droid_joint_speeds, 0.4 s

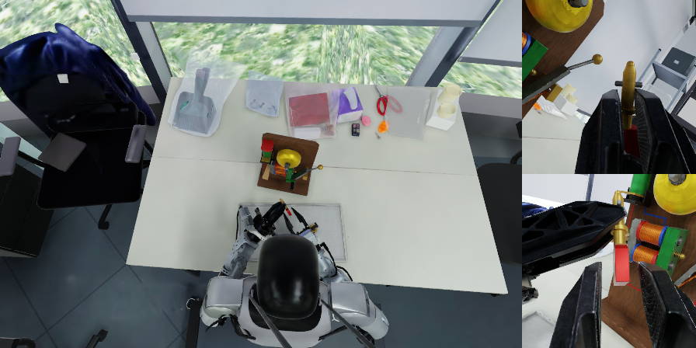R joints 4 -32 37 -39 1 -4 -9, 236 -17 170, 81 56 18, 52 -83 21, 23. L joints 2 15 -18 -26 -56 1 -27, 251 8 196, 63 -62 46, -74 -32 59, 10. Camera -33 51 1038, 41 2 -91, 4 -100 -1

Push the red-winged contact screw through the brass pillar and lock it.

[-0.05, 0.03, 0.00, 0.01, 0.01, 0.05, 0.01, 0.75, 0.00, 0.00, 0.00, 0.00, 0.00, 0.00, 0.00, 1.00]
